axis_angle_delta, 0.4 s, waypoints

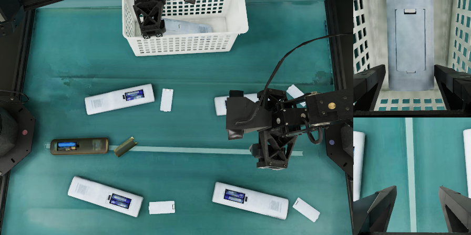R -21 -157 140, 1 26 -97, 100 -6 -1, 39. L 291 60 72, 1 -17 -99, -100 -8 0, 49. Camera -164 3 809, 26 0 -96, 1 -100 0

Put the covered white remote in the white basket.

right position: 0.0 0.0 0.0; rotation: -0.79 0.33 0.51 0.2; gripper: 4.0
left position: 0.1 0.1 0.1; rotation: 0.06 -0.25 0.97 0.1; gripper: 3.5
